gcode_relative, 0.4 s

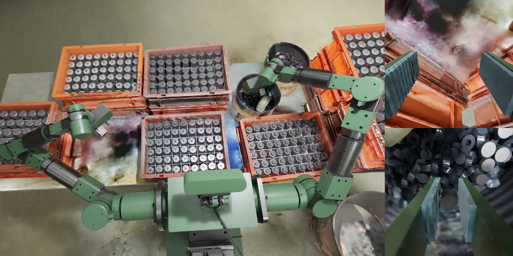R 528 -283 142, 16 5 -99, -32 95 0, 17. L 334 441 240, 16 14 -98, -68 74 0, 59. Camera -24 52 1128, 35 -1 -94, -6 -100 -1

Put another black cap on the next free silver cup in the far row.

T1 G91 G1 X-67.1 Y41.8 Z65.9 A0.1 B-0.2 C1.9 S0.0
T2 G91 G1 X0.0 Y0.0 Z0.0 A0.0 B0.0 C0.0 S59.8
